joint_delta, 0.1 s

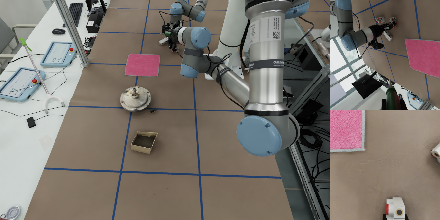R joints 23 -66 102 -84 105 75, 338 -172 30, 0 1 -100, -4 -100 -1, 26. L joints -40 -86 -129 -159 -105 100, 375 223 408, 39 -79 -48, 31 60 -74, 23. Camera 371 1118 1002, 2 -58 -81, -100 -3 0

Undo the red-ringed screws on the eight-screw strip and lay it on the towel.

R504499519481502497474 L500500500500500500477
